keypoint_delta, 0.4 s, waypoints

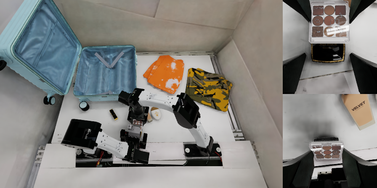R -33 885 326, 2 100 -2, 98 -3 -18, 62. L -49 921 255, 15 51 85, 98 1 -18, 95. Camera 941, -1 86 51, 100 1 0

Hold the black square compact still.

R493514472510499500480503505 L500500500460500507540500493
